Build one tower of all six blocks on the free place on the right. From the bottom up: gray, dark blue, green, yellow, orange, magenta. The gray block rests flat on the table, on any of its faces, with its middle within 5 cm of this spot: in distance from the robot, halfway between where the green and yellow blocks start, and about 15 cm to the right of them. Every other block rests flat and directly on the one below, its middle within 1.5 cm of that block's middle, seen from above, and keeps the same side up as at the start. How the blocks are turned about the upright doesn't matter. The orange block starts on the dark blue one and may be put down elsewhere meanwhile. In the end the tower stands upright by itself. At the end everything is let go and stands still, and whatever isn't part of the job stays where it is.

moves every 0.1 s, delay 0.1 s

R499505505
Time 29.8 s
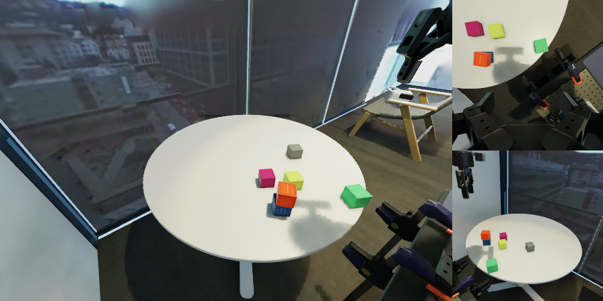C535 R590524328498600501599502489085

R498510510500499500500
R496524524
R494534534499497500500
R492546546
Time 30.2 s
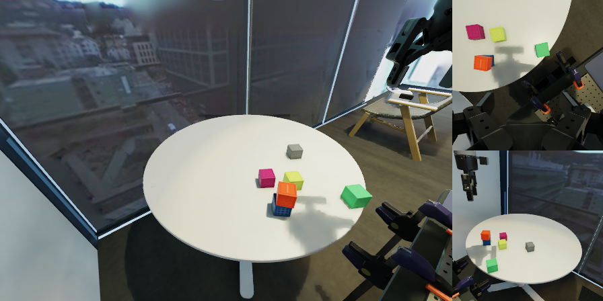C535 R589530336498600502600502491085

R492549549499497499500
R492552552499498499500
R492552551499497499500
R491553551499497500500
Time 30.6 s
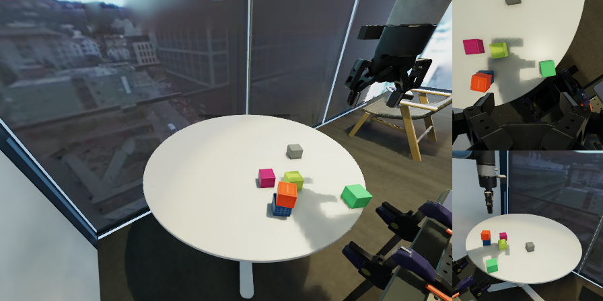C535 R586547354498600502600502494085

R491552552499497500500
R491551553499497499500
R491550553499497499500
R491551552499497499500
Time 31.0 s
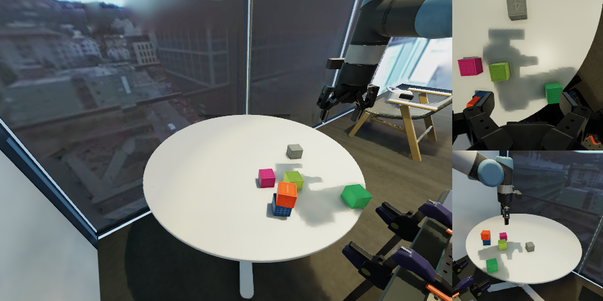C535 R583565374499600501600501498085

R491551552499497500500
R491551552499497500500
R492552552499497500500
R492553551499497499500
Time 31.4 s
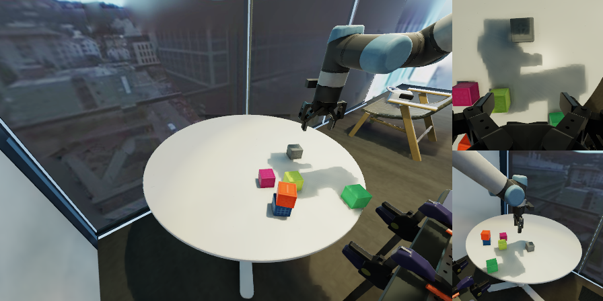C535 R579583393499600500600501502085

R492553550499497499500
R493551545
R493548541500497500500
R495537527
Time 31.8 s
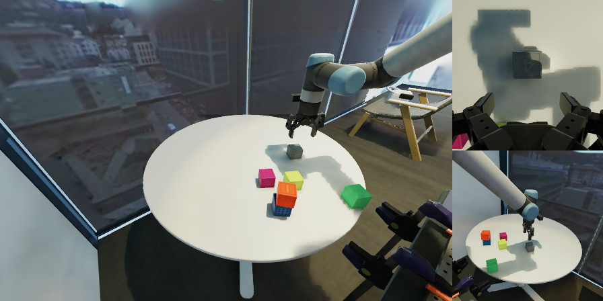C535 R576600410500600500600500505085

R497527516
R500513504
R500507501
R501503499
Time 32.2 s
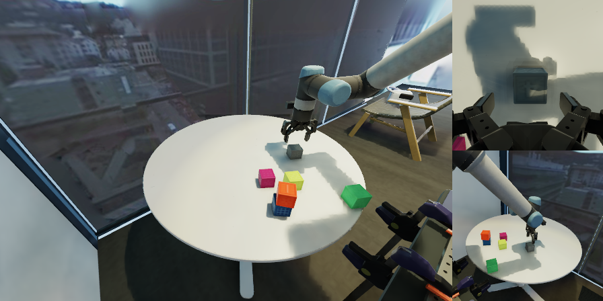C535 R576606414500600501600500507085

R501502499
R501502499
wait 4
R501510500
R502520501
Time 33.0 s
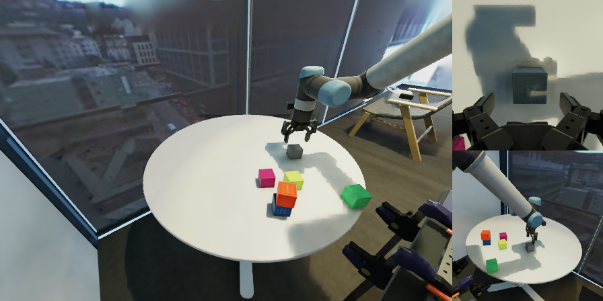C535 R576607414500600500600500506085

R503530501
R502534500499501500500
R501529500
R500523500
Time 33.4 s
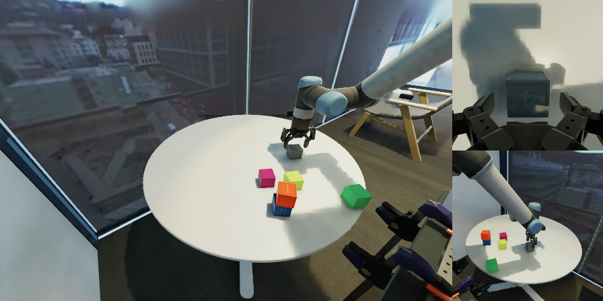C535 R576619414500600499600500506085

R500513501
R500509501
R500503501
hold
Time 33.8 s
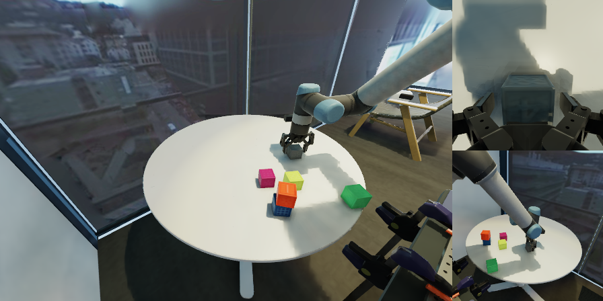C535 R577622414500600499600500506085

R500498500501500500460
R500498500501500500460
R500498500500500500460
R500497502500500500460
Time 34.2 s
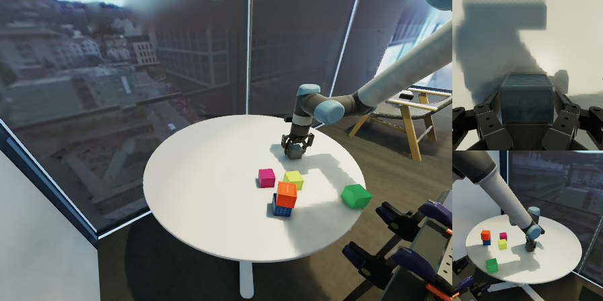C535 R577623414500600500600500506053

R500497502500500500460
R500498501501500500460
R499492501501500500460
R499486501501500500460
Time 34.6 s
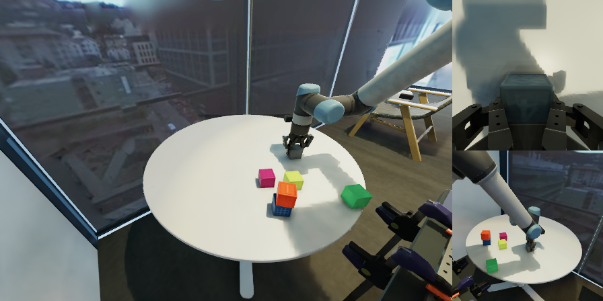C535 R577622414500600500600500506043

R506479494500500500460
R513476487
R527477472500497500490
R537480462500493500490
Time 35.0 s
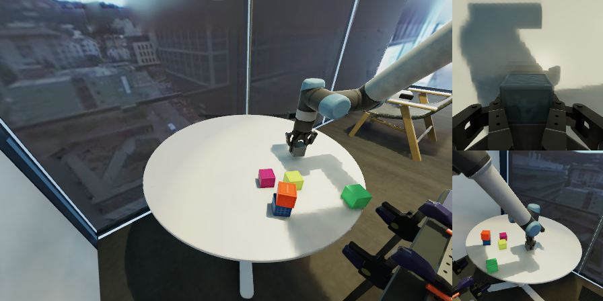C535 R581615410500600499600500506043

R545486454500487500490
R547489453501483500490
R547494452501479500490
R548496452501478500490
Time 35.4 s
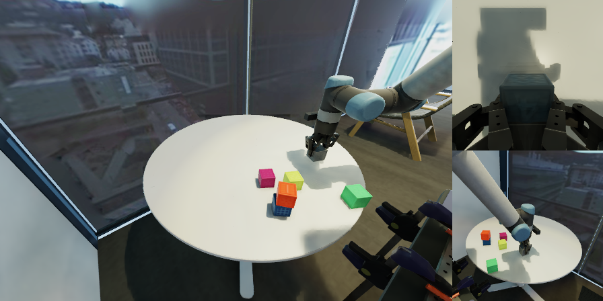C535 R597612392500600499597500525043

R543501457500478500490
R540505461501479500490
R526507475501481500490
R517508484501484500490
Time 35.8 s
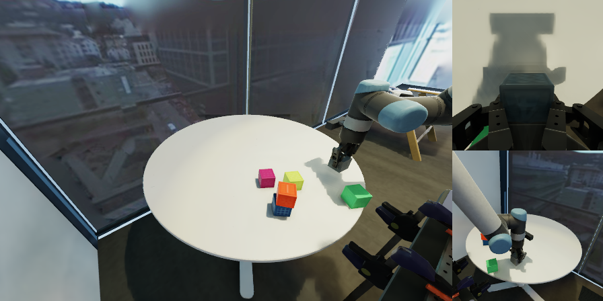C535 R612614377500600500587500550043

R505505496500491500490
R503503497500496500490
hold
hold
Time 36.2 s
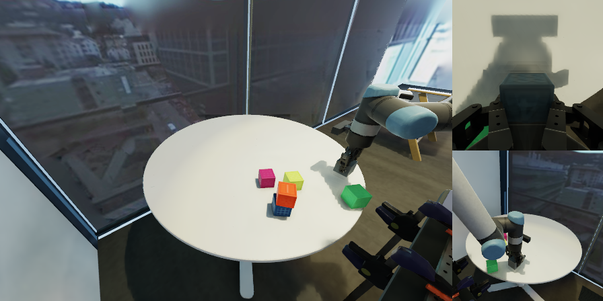C535 R613615376500600500582500557043

hold
hold
R501507499
R501514498
R501518497
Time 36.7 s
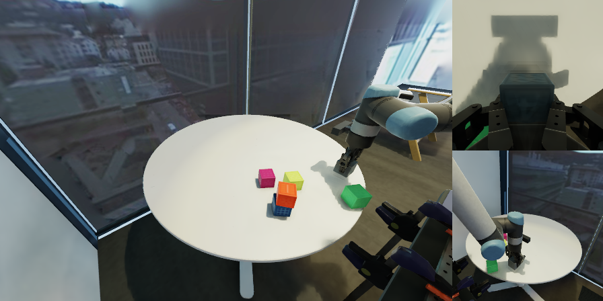C535 R613617376500600500582500557043

R501516497
R501511498
R501507499
R500503499
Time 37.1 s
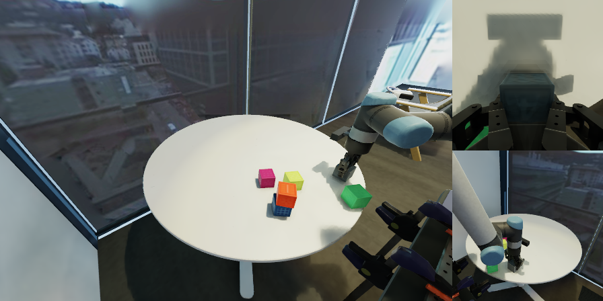C535 R613621375500600500582500557043

R500502500
R500501500500500500540
R500501500500500500540
R500500500500500500540
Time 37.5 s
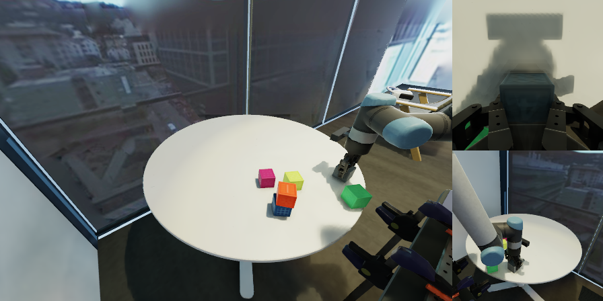C535 R613622375500600500582500557049

R500500500500500500536
R500493500500500500522
R500485500500500500509
R500466500
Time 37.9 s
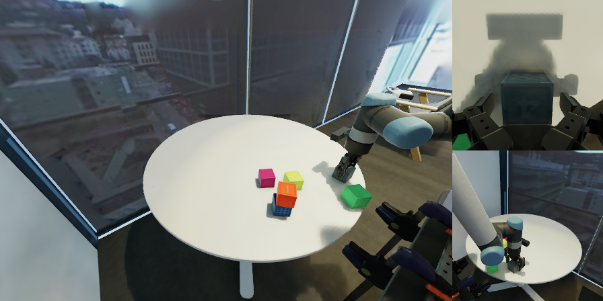C535 R613620375500600500582500557085

R500451500
R493440498500496500500
R486439494500493500500
R468446485501489500500
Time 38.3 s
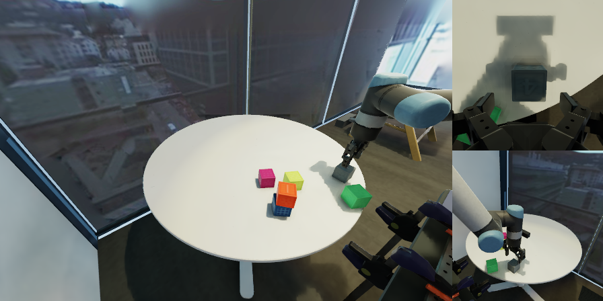C535 R611602374500600499580501560085

R454453478501488500500
R441466472501486500500
R438473470500485500500
R436482468501484500500
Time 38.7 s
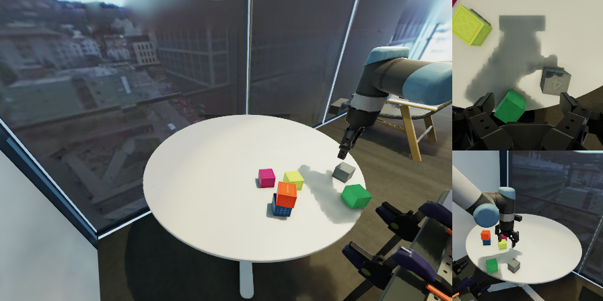C535 R593589365500600499569501572085

R435486467501483500500
R435492467501483500500
R434495467500483500500
R435500467500484500500
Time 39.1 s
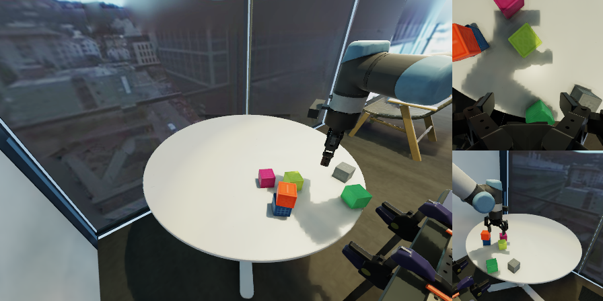C535 R570586353500600500553500585085

R434504466500484500500
R440511469500486500500
R445516472500487500500
R465518482500489500500
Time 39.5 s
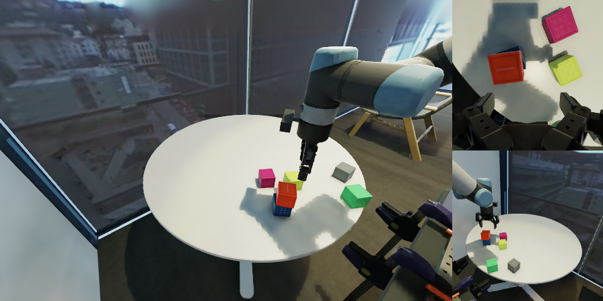C535 R549589342500600499537500593085

R479516489501490500500
R493509497501494500500
R496504498500497500500
hold
